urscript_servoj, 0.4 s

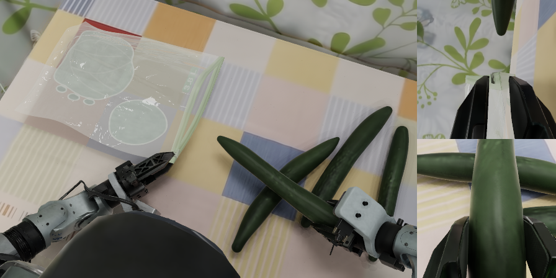R joints -28 -66 21 -2 28 14 64, 256 -160 79, 15 68 -71, 97 -25 -3, 37. L joints 3 49 -22 -2 56 -17 33, 251 122 70, 82 -57 2, -2 -6 -100, 16. Camera 101 -15 690, 32 13 -94, 38 -92 0
servoj([-0.4940, -1.1536, 0.3622, -0.0323, 0.4940, 0.2473, 1.1199]) # right
rq_move(138) # right
servoj([0.0567, 0.8623, -0.3873, -0.0431, 0.9843, -0.2919, 0.5831]) # left
rq_move(207) # left

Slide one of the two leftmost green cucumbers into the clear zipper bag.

servoj([-0.5043, -1.1614, 0.3479, -0.0074, 0.4975, 0.2258, 1.1369]) # right
rq_move(255) # right
servoj([0.0556, 1.0419, -0.4225, 0.1075, 1.0192, -0.6415, 0.8720]) # left
rq_move(255) # left
